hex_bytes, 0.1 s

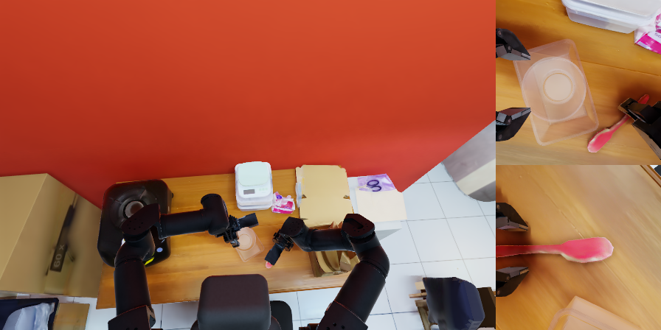R 146 1313 273, 0 100 0, -82 0 57, 50. L -72 1217 288, 15 99 3, 27 -1 -96, 63. Camera 1329, -1 88 47, 100 1 0

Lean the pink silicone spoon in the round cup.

7FA7FB8028047F880C8867D27F87E57F381680666B
